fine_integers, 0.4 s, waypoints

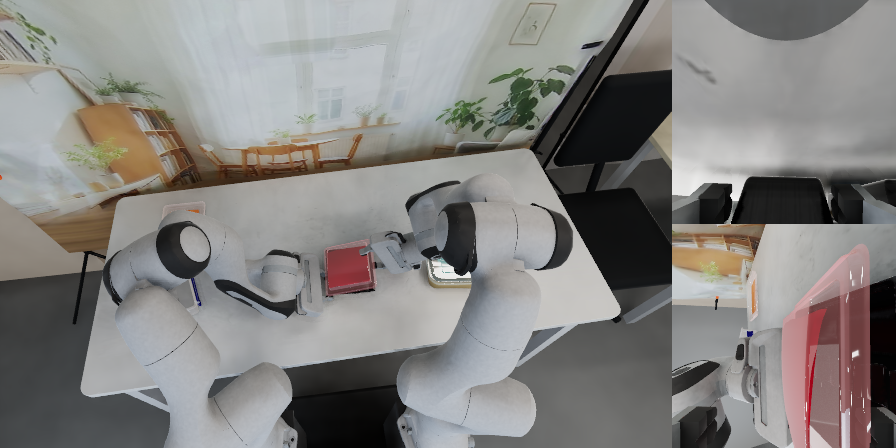R 438 -115 111, 3 92 -39, -4 -39 -92, 78. L 404 15 17, 0 -84 -55, 100 1 -1, 56. Camera -131 20 1182, 55 -4 -83, -10 -99 -2
43787,-11472,11143,-19720,584,-51,7800,40386,1497,1676,16141,16297,-8791,5571

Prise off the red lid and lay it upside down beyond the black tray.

44395,-11245,10437,-19513,486,-372,7783,40386,1495,1677,16132,16284,-8807,1491
